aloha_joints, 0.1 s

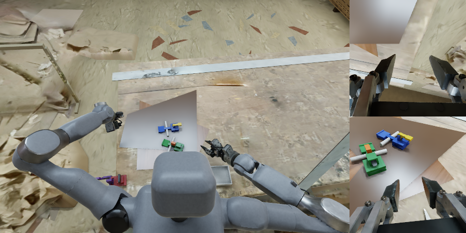R joints 38 -7 -91 136 62 -19 1, 413 -170 104, 64 51 -57, 70 -69 17, 40. L joints 96 44 -45 -101 22 -19 25, 582 375 128, 52 3 -85, -27 95 -13, 56. Camera -113 31 1141, 57 -2 -82, 0 -100 2
[1.675, 0.771, -0.778, -1.759, 0.378, -0.337, 0.438, 0.64, 0.660, -0.114, -1.589, 2.379, 1.089, -0.335, 0.024, 0.45]

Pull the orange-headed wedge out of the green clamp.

[1.719, 0.800, -0.810, -1.719, 0.260, -0.329, 0.482, 0.65, 0.689, -0.004, -1.562, 2.332, 1.145, -0.371, -0.038, 0.46]
